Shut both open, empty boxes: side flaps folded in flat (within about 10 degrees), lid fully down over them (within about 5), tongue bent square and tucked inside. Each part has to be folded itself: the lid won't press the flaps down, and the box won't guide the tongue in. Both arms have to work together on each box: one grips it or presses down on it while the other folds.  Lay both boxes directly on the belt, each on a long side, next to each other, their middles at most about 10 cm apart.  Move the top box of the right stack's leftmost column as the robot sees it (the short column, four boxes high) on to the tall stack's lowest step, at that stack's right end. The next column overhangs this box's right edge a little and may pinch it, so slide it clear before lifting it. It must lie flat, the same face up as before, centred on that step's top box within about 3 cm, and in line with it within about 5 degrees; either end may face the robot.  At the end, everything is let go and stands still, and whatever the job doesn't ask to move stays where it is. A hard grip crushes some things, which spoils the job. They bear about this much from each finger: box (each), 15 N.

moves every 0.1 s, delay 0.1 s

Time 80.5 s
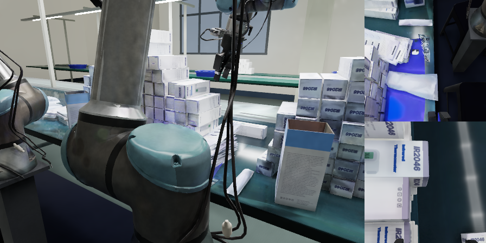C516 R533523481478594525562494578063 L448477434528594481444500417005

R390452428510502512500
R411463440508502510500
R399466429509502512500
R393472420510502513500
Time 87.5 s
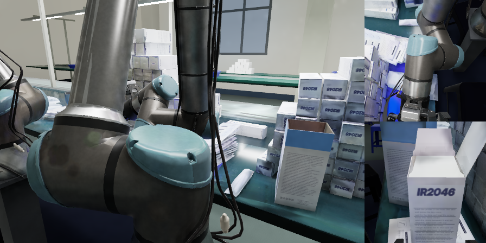C516 R436562459436550559568500573063 L448477434528594481444500417005

R495504505
R496503504
R496503504
R497503503
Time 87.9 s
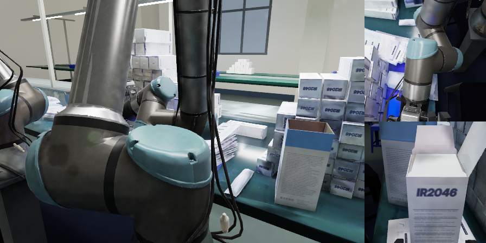C516 R435563460436550559568500573063 L448477434528594481444500417005

R497502503
R497502503
R497502503
R497502503
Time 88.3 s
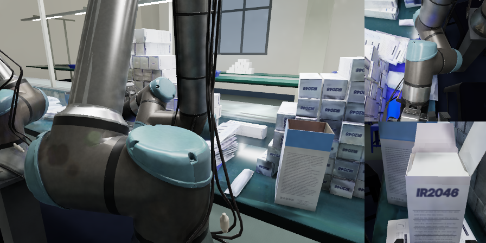C516 R434563461436550559568500573063 L448477434528594481444500417005

R497502503
R498502503
R498502503
R498502502
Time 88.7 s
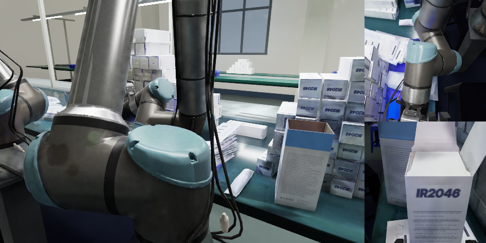C516 R434564462436550559568500573063 L448477434528594481444500417005

R498502502
R498501502
R498501502
R499500502
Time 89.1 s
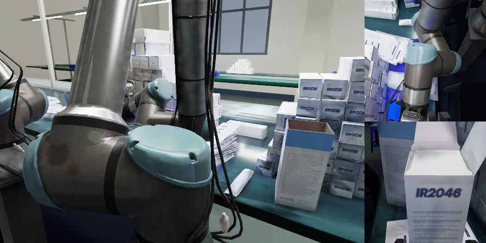C516 R433564462436550559568500573063 L448477434528594481444500417005

hold
hold
R500500500500500500485
R500500500500500500485
